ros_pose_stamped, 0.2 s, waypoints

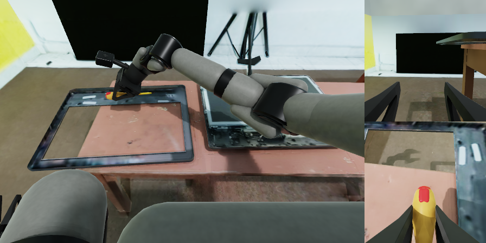R 518 271 104, -8 71 -70, 99 11 -1, 23. L 246 560 -56, 95 4 32, 5 -100 -1, 51. Base. Camera 63 61 482, 67 -1 -74, 0 -100 1
right_pose: {position: {x: 0.5179, y: 0.2705, z: 0.1044}, orientation: {x: -0.618, y: -0.685, z: -0.255, w: 0.290}}
right_gripper: {position: 0.0232}
left_pose: {position: {x: 0.2459, y: 0.5596, z: -0.0563}, orientation: {x: -0.582, y: -0.011, z: -0.813, w: 0.023}}
left_gripper: {position: 0.0509}
base: {forward: 0.0000, left: 0.0000, turn_left: 0.000}

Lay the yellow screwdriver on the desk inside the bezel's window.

right_pose: {position: {x: 0.5210, y: 0.2649, z: 0.0742}, orientation: {x: -0.623, y: -0.682, z: -0.252, w: 0.288}}
right_gripper: {position: 0.0000}
left_pose: {position: {x: 0.2460, y: 0.5596, z: -0.0563}, orientation: {x: -0.582, y: -0.011, z: -0.813, w: 0.023}}
left_gripper: {position: 0.0519}
